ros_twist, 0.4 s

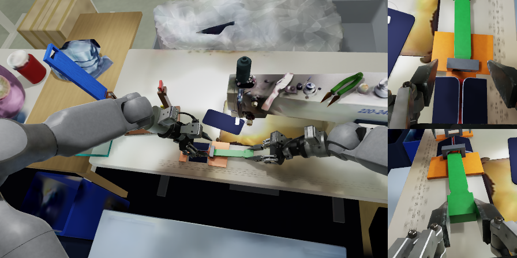R 477 -26 19, 3 88 -48, 100 -5 -2, 30. L 486 109 54, -2 -61 -79, -100 5 -1, 57. Camera 154 -2 870, 44 18 -88, 8 -98 -16

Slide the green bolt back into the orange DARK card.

right_twist: {linear: {x: 0.000, y: 0.000, z: 0.000}, angular: {x: 0.00, y: 0.00, z: 0.00}}
right_gripper: {position: 0.000}
left_twist: {linear: {x: 0.001, y: -0.004, z: -0.004}, angular: {x: -0.09, y: 0.00, z: 0.01}}
left_gripper: {position: 0.060}
